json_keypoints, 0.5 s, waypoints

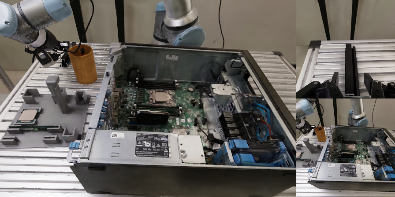R 88 -445 61, -71 6 -70, 9 100 -1, 52. Camera 762 -125 470, -69 6 -72, 3 100 5
{"arm": {"points": [172.9, -451.6, 145.8, 84.7, -480.6, 61.6, 91.4, -408.9, 60.7]}}

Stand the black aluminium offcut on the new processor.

{"arm": {"points": [170.2, -446.5, 104.4, 83.5, -476.7, 19.1, 88.8, -404.7, 18.7]}}
